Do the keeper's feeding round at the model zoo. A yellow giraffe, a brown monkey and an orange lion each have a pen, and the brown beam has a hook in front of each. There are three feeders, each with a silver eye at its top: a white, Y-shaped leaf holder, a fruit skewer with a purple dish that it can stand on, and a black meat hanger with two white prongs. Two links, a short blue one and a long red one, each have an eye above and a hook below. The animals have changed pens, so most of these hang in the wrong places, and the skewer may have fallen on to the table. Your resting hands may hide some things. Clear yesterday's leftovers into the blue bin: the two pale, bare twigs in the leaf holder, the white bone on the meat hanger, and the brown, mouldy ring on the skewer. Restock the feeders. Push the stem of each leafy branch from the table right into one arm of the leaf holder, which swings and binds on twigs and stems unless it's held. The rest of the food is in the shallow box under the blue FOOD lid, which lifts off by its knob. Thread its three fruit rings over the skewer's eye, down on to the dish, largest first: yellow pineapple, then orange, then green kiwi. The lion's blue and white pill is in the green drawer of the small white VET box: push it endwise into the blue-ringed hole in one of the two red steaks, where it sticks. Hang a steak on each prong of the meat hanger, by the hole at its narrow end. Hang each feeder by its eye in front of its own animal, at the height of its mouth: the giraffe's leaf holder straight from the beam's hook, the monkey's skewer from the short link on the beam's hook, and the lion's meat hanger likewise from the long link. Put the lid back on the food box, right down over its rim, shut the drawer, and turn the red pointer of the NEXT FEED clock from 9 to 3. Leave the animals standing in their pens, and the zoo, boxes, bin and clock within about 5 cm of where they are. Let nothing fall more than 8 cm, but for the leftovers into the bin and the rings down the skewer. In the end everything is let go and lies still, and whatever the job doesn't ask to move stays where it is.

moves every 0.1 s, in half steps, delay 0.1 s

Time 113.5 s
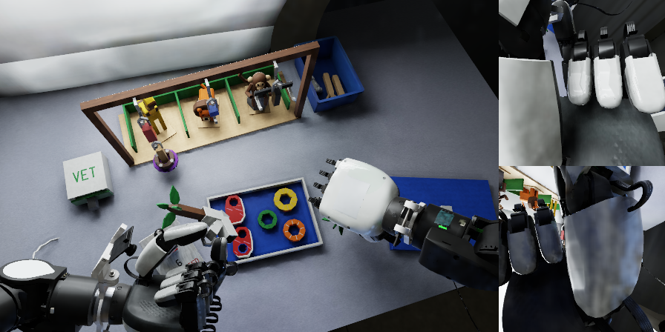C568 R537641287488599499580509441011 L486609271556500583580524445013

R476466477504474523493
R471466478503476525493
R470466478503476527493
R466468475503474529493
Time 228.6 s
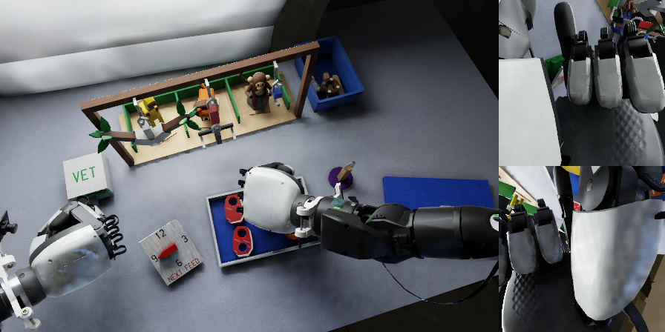C568 R513652297506598519594500466041 L429638284483587547595502532028

R500502500500500500479
R500504500500500500479
R500504500500500500486
R500504498500500500486
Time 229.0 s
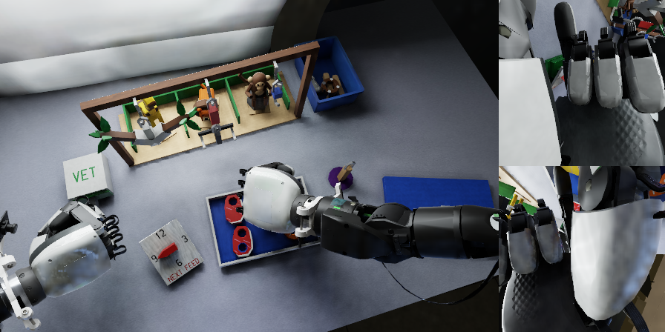C568 R513652297506598519594500467040 L429638284483587547595502532028

R500504500500500500486
R500504498
hold
hold
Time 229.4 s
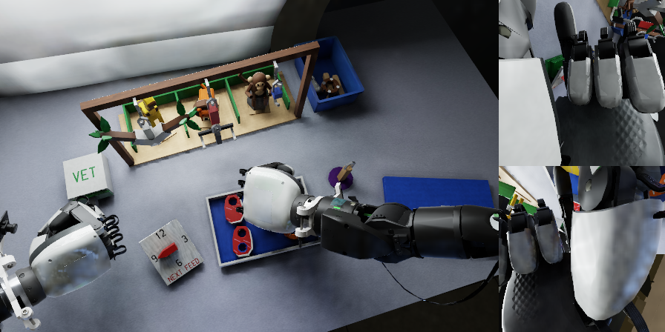C568 R513652297506598519594500467040 L429638284483587547595502532028

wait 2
R500492498
R500480498
R500456498
R500438500501498504490
R521440506503496507490
